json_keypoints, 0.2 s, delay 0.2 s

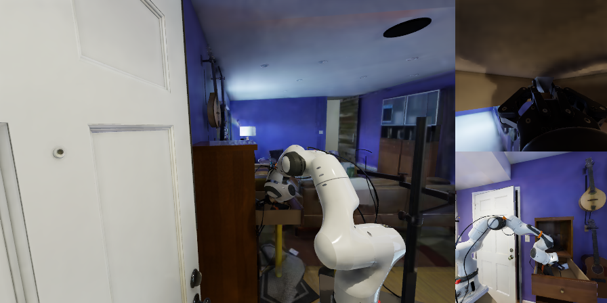R 635 475 -464, 46 70 -54, -83 56 1, 34. Camera -611 124 108, 89 43 -14, 43 -90 -4
{"arm": {"points": [579.8, 391.4, -398.3, 657.9, 460.1, -463.9, 613.0, 490.3, -463.4]}}

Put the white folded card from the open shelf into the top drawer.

{"arm": {"points": [578.3, 390.5, -404.1, 642.5, 469.0, -469.1, 625.9, 480.1, -469.0]}}
